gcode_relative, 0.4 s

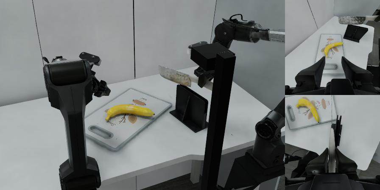R 238 -200 198, 27 12 -96, 32 -95 -3, 18. L 335 137 196, 39 -65 -66, -86 -51 0, 49. Camera -663 412 800, 79 -33 -52, -39 -92 0

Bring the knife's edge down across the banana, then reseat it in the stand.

T1 G91 G1 X-17.9 Y-5.4 Z-2.0 A-0.6 B3.3 C-7.1 S0.0
T2 G91 G1 X0.2 Y0.6 Z0.2 A0.0 B0.0 C0.0 S50.0
